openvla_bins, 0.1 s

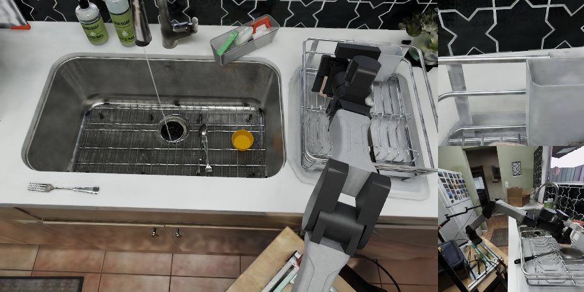R 315 -182 855, 14 -64 75, 99 14 -6, 72. Camera 1001, 0 -45 -89

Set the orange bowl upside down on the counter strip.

127 120 111 128 128 128 248
